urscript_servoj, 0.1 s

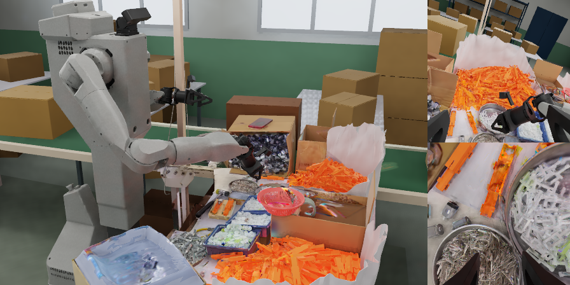R joints -48 -20 69 77 -68 -54 -6, 631 116 90, 22 49 -84, 71 -68 -20, 39. L joints -42 4 2 -155 26 20 -10, 359 222 389, 100 -1 0, -1 -94 34, 89. Camera 1044 -1597 886, -32 88 -34, 94 34 0
servoj([-0.8445, -0.3487, 1.2104, 1.3491, -1.1904, -0.9404, -0.1090]) # right
rq_move(144) # right
servoj([-0.7352, 0.0660, 0.0331, -2.6981, 0.4463, 0.3559, -0.1731]) # left
rq_move(2) # left

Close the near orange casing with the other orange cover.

servoj([-0.7454, -0.0985, 1.0545, 1.2086, -1.4192, -0.8428, -0.5811]) # right
rq_move(141) # right
